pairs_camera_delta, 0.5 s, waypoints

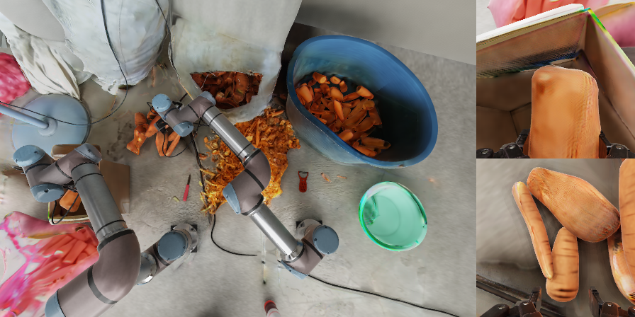R -326 -166 1229, -2 22 98, -63 -76 16, 58. L -704 147 985, -8 51 86, -95 -30 9, 73. Camera 1234, 2 -22 -98

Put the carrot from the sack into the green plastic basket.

R: position x=+0 y=+10 z=+40 rotation rx=-0.4 ry=+0.3 rz=-0.1 grip=-1 | L: position x=-1 y=+31 z=+132 rotation rx=-0.1 ry=+0.2 rz=+0.0 grip=-41
